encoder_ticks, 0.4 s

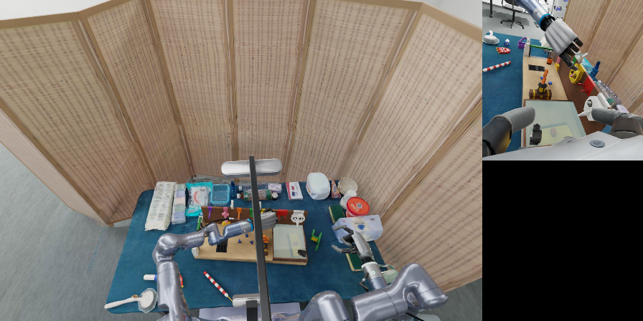R joints 14 -48 -13 -106 -84 92 47, 311 -379 298, 42 87 -27, 90 -34 29, 61, tips -15 88 131, -23 143 135, -28 81 85, -45 82 78, -63 85 73. L joints -73 -86 -29 -75 111 21 46, 476 -107 217, 63 -10 -77, -8 -99 6, 64, tips -2 82 133, 13 140 149, 16 84 79, 34 90 74, 51 88 66. Camera -105 22 1252, 69 -2 -73, -5 -100 -2
2207,1506,1896,848,1092,3098,2579,61,-15,88,131,-23,143,135,-28,81,85,-45,82,78,-63,85,73,1215,1068,1720,1189,3306,2292,2568,64,-2,82,133,13,140,149,16,84,79,34,90,74,51,88,66

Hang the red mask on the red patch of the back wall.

2207,1506,1896,848,1092,3098,2579,68,-15,89,131,-23,143,135,-28,82,85,-45,82,78,-63,85,73,1242,1177,1677,1114,3208,2260,2441,72,-2,82,133,13,139,149,16,84,79,34,90,74,51,88,66
